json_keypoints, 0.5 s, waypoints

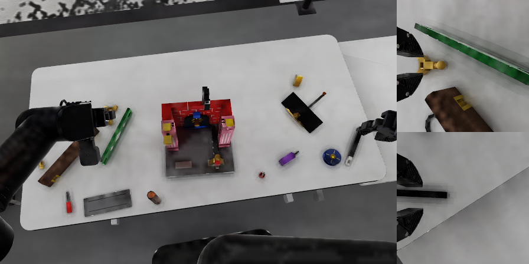R 347 -542 93, 17 -12 -98, -57 -82 0, 32. L 585 291 64, 48 -6 -88, 12 99 0, 24. Camera 141 58 925, 35 -7 -93, -19 -98 0
{"right": {"points": [325.6, -527.3, 210.3, 361.4, -520.4, 93.0, 331.7, -562.9, 92.9]}, "left": {"points": [527.5, 298.4, 169.3, 587.4, 313.4, 64.0, 582.3, 269.5, 64.1]}}

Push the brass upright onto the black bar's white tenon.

{"right": {"points": [349.4, -532.0, 141.3, 374.9, -519.1, 21.9, 342.7, -560.2, 22.0]}}
